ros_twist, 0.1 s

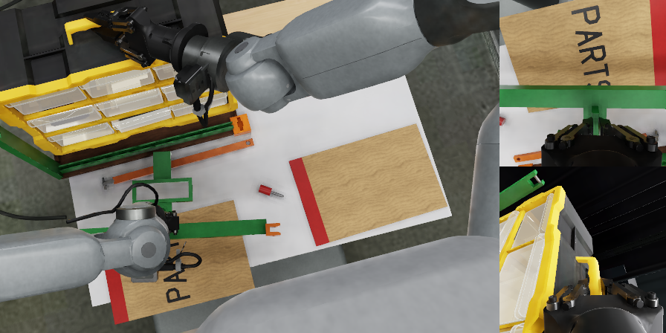R 572 137 400, 61 74 -30, 43 0 90, 21. L 292 136 102, 22 -5 -97, 20 98 0, 10. Camera 120 1 1197, 20 -5 -98, -25 -97 0

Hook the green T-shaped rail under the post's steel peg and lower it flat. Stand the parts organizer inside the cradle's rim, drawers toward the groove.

right_twist: {linear: {x: 0.003, y: 0.028, z: -0.026}, angular: {x: 0.00, y: 0.00, z: 0.00}}
right_gripper: {position: 0.000}
left_twist: {linear: {x: 0.000, y: 0.000, z: 0.000}, angular: {x: 0.00, y: 0.00, z: 0.00}}
left_gripper: {position: 0.000}
